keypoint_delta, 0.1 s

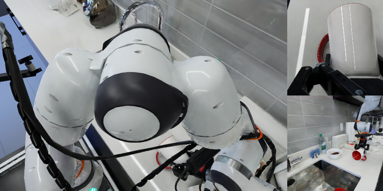R 138 766 234, -54 66 52, 79 18 59, 75. Camera 805, 0 82 58, 100 0 0

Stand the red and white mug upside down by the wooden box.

R499429523551544487484524444
